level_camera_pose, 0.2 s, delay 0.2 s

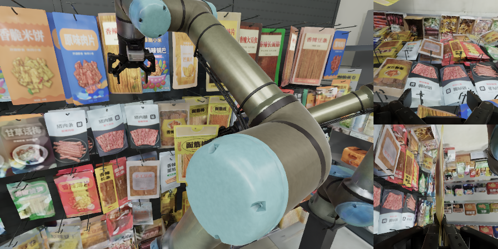R 81 306 626, -93 36 -9, 10 1 -100, 4. L -191 89 664, -20 86 47, -92 0 -39, 88. Camera 1317, 0 35 94, 100 0 0
R520576406407536491510501400004 L452522416480586547408500461088

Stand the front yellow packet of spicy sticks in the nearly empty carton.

R514580410407536495506502400000
